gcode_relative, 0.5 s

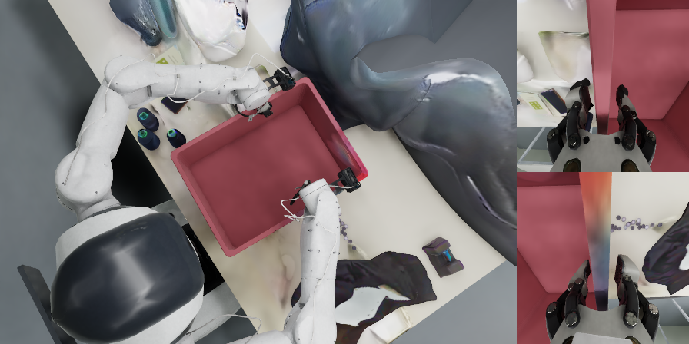R 508 -63 181, 20 0 -98, -1 -100 0, 45. L 507 297 184, 20 1 -98, 0 -100 -1, 44. Camera 289 -59 1477, 7 14 -99, 86 -51 -1

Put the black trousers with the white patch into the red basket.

T1 G91 G1 X4.3 Y0.0 Z26.2 A-0.2 B-0.1 C1.4 S46.2
T2 G91 G1 X0.1 Y-0.5 Z20.1 A0.1 B0.0 C0.0 S46.5
